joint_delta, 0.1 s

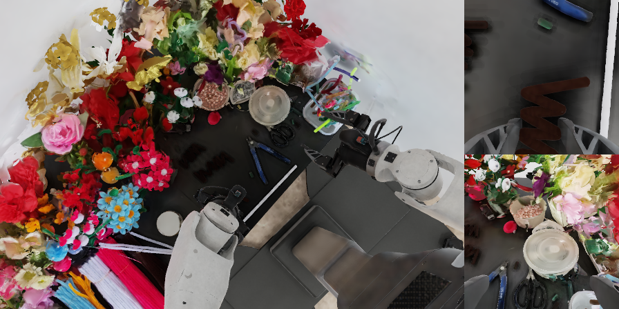R joints -137 -78 86 -108 7 4 1, 251 -183 165, 79 15 -59, 15 -99 -5, 82. L joints 49 -60 8 -72 -21 31 -22, 293 71 39, 1 -24 -97, -100 -6 0, 30. Camera 305 36 1269, 5 -5 -100, -75 -67 0

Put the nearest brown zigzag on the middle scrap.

L486469497543498492478495
